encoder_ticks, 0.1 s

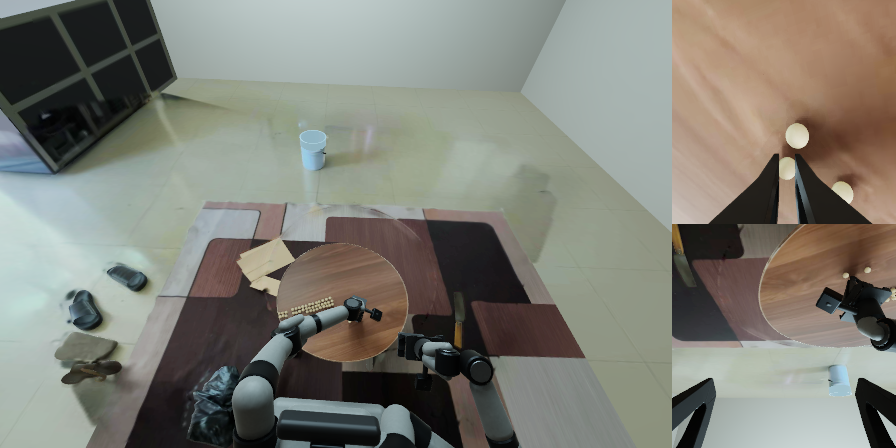R joints 49 77 111 -141 19 -68 -90, 278 -256 335, 57 -2 -82, 1 100 -2, 89. L joints -46 -6 -68 -57 -27 35 -58, 504 -95 16, 13 -8 -99, -94 29 -15, 9. Camera -82 5 1218, 69 1 -72, 6 -100 4
2609,2919,3316,441,2262,1275,1028,89,1528,1975,1275,1401,1742,2447,1384,9

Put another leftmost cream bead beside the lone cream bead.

2609,2919,3316,441,2262,1275,1028,89,1528,1971,1282,1407,1734,2440,1392,4
